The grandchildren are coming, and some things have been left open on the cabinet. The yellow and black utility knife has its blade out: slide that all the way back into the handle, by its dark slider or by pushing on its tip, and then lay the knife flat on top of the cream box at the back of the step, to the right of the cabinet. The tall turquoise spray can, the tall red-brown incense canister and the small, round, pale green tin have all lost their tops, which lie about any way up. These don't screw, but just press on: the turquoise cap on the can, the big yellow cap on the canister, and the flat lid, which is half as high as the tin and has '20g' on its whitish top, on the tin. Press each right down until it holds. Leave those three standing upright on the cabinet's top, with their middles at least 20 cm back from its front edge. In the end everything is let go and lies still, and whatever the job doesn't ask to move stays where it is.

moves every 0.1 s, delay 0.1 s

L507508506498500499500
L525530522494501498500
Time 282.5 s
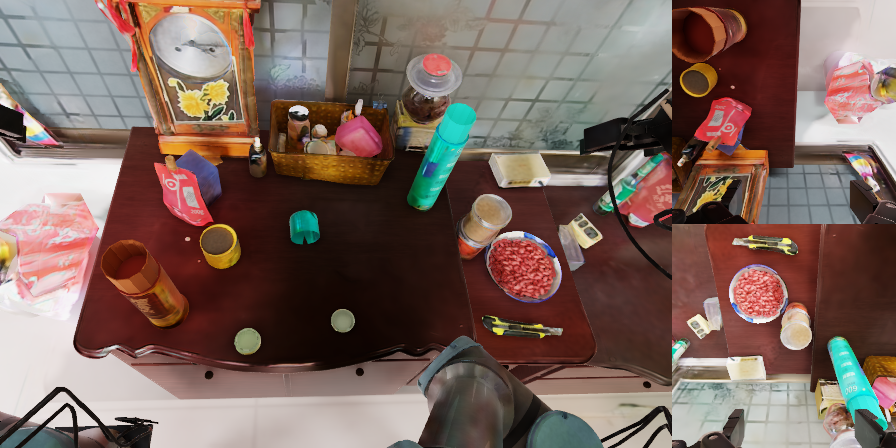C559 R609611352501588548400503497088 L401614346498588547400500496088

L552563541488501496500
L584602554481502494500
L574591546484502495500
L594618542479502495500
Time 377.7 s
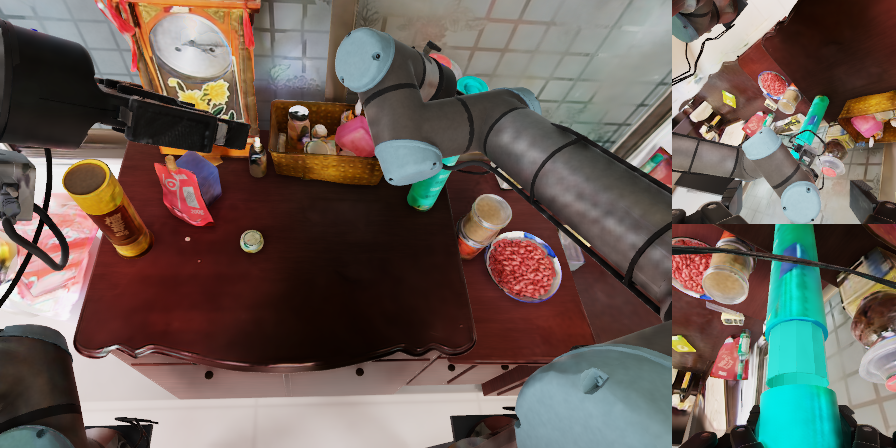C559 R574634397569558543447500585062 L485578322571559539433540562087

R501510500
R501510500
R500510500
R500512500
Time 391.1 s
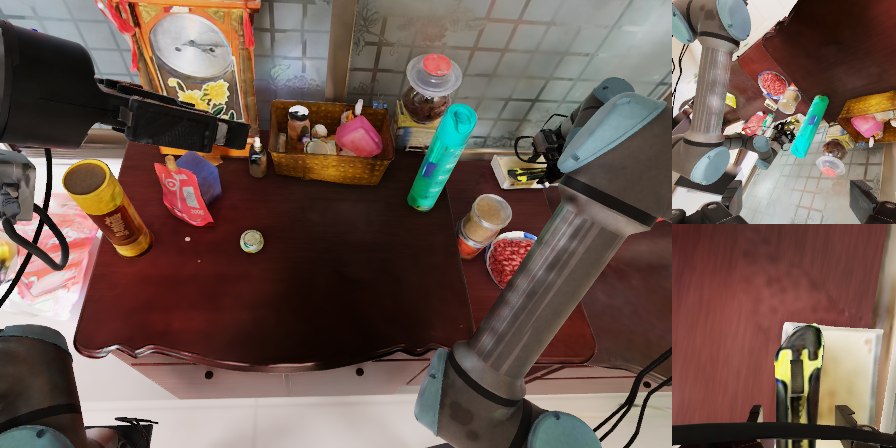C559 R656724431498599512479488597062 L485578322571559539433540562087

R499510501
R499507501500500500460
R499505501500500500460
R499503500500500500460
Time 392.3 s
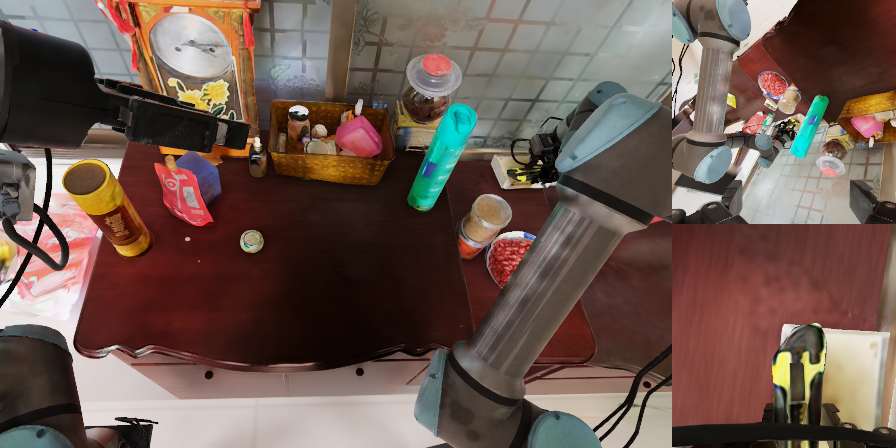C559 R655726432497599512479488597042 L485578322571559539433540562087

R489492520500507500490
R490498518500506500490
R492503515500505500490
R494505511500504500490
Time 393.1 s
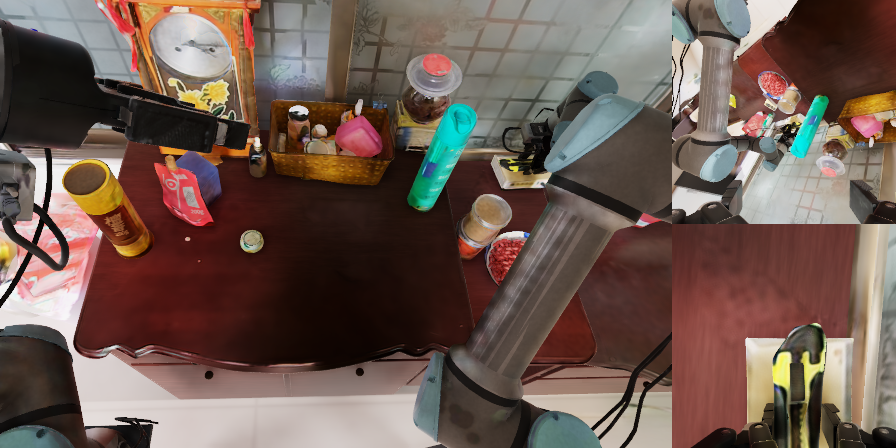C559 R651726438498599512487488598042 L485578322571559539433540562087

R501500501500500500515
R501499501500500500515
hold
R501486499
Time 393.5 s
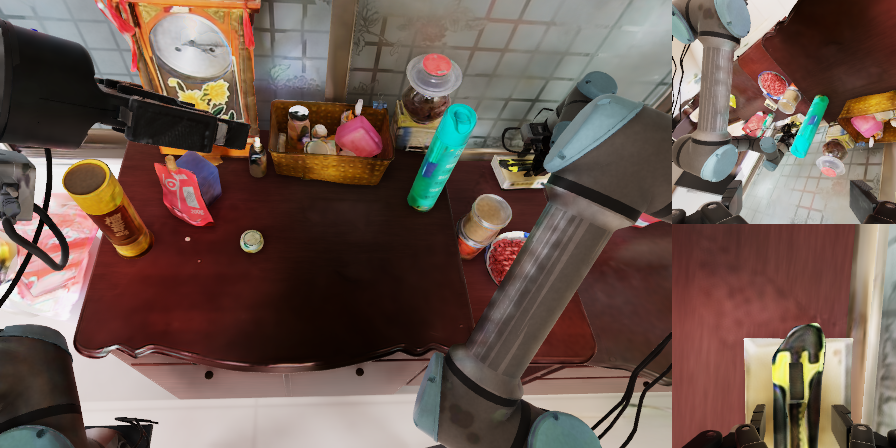C559 R651726438498599512487488598057 L485578322571559539433540562087

R501472497
R508451488500500500508
R515433481501500499508
R523422472501500500517
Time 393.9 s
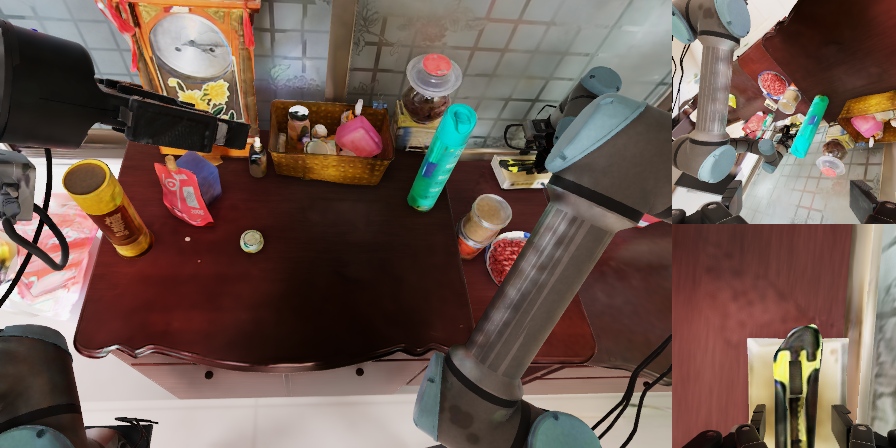C559 R652721437498599511487488598057 L485578322571559539433540562087

R528418465500500500517
R523435471500500500522
R525435469500500500518
R526434467500500500513
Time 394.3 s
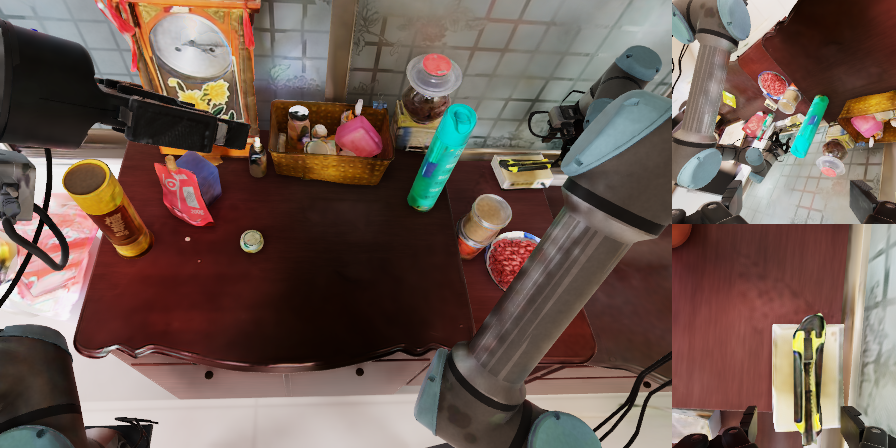C559 R657704431498599512487488598072 L485578322571559539433540562087

R525437469500500500514
R523441471500500500508
R516457478500500500505
R510471486501500500505
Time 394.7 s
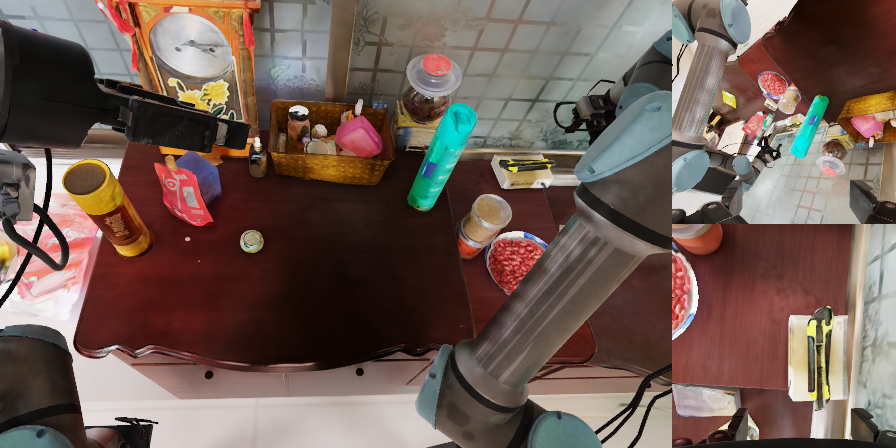C559 R663689423498599511487488598084 L485578322571559539433540562087

R506483492
R503490496
R502495498
R501497498
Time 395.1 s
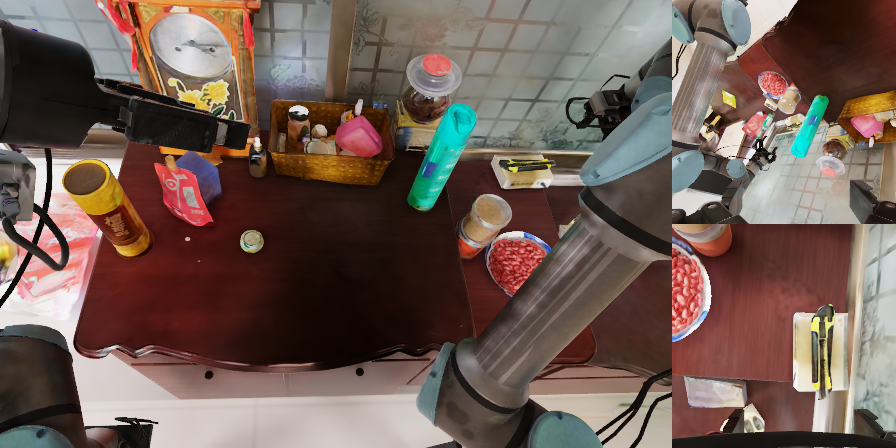C559 R665684421498599512486488598088 L485578322571559539433540562087

R500498499
hold
hold
hold
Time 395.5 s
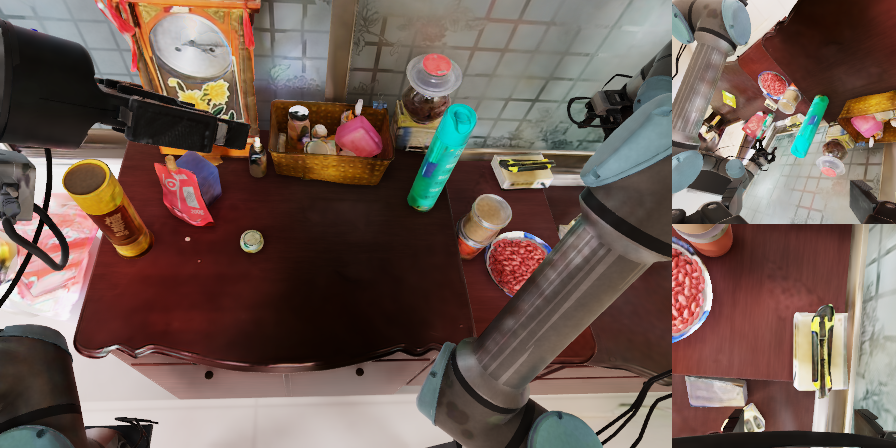C559 R665684420498599512487488598088 L485578322571559539433540562087

hold
hold
hold
hold
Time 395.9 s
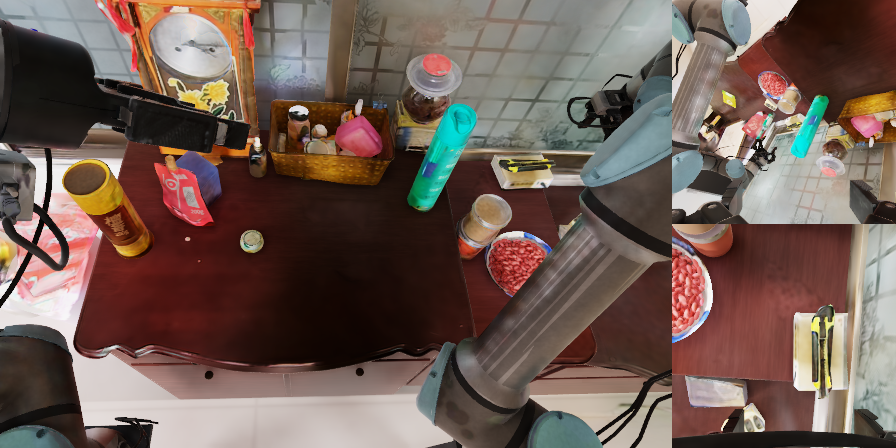C559 R665684420498599512487488598088 L485578322571559539433540562087

hold
hold
hold
hold
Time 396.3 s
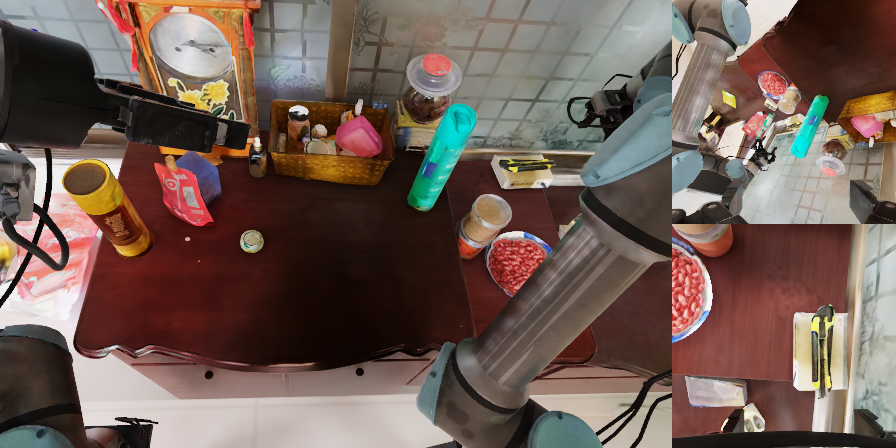C559 R665683420498599512487487598088 L485578322571559539433540562087

hold
hold
hold
hold
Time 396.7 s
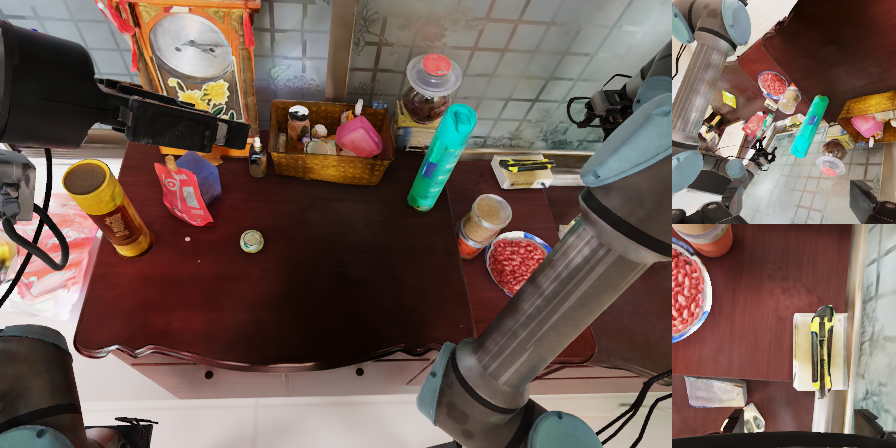C559 R665684420498599512487487598088 L485578322571559539433540562087

done
